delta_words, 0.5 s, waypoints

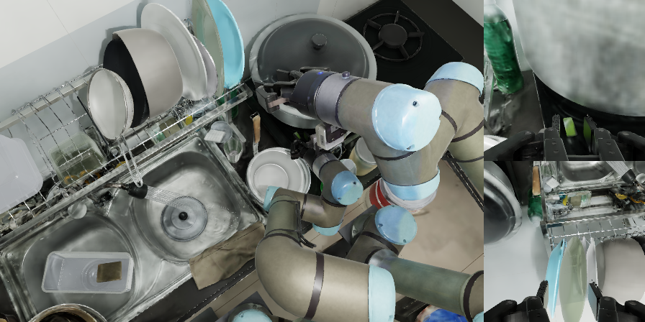R 54 600 390, -50 63 59, -83 -15 -54, 48. L 191 1096 501, -25 60 76, 95 -1 31, 30. Camera 1264, 0 93 36, 100 0 0

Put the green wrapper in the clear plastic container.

R tipaway 0 open 1 L left 5 down 19 away 16 tipaway 0
